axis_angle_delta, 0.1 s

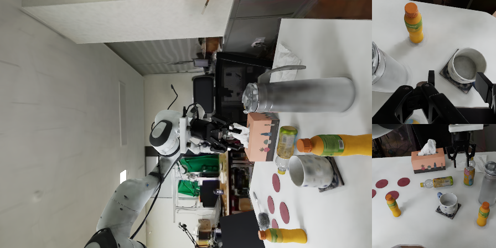R 566 -219 260, -53 -9 -84, -20 98 2, 54. Camera 102 -614 386, 81 58 7, 5 6 -100

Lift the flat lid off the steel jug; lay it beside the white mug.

position: -0.4 -2.6 2.2; rotation: 0.19 -0.68 -0.71 10.5; gripper: 5.4
